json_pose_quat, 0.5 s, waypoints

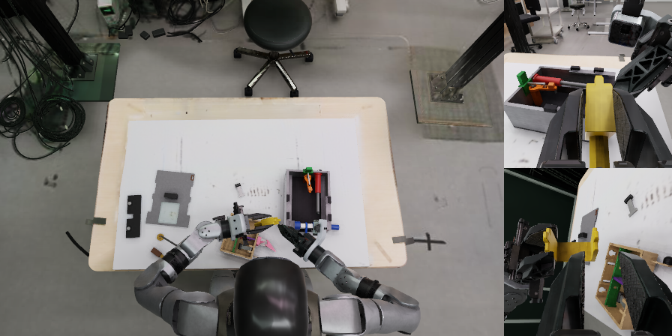R 208 -58 130, 65 71 -25, 12 -43 -89, 24. L 220 -17 165, 20 -97 -12, -98 -19 -5, 20. Camera 65 38 1115, 31 -1 -95, -1 -100 1
{"right": {"position": [0.208, -0.058, 0.130], "rotation": [0.515, -0.780, 0.137, -0.327], "gripper": 0.024}, "left": {"position": [0.220, -0.017, 0.165], "rotation": [0.405, 0.566, -0.490, 0.524], "gripper": 0.020}}

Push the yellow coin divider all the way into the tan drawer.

{"right": {"position": [0.210, -0.054, 0.136], "rotation": [0.523, -0.775, 0.132, -0.330]}, "left": {"position": [0.223, -0.020, 0.172], "rotation": [0.406, 0.560, -0.490, 0.531], "gripper": 0.000}}
